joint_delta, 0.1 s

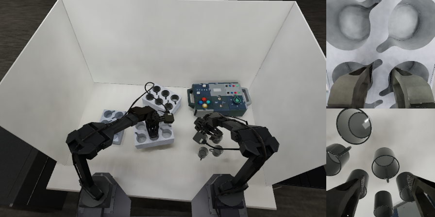R joints 9 9 40 -3 39 -129, 304 -242 90, 2 0 -100, 64 77 2, 67. L joints -38 15 19 0 54 43, 310 47 126, 1 -2 -100, -99 -14 -1, 27. Camera -104 -24 1030, 53 2 -85, 0 -100 -2

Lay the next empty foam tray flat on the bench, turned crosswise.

R500500500500500500501 L457552478498482543481
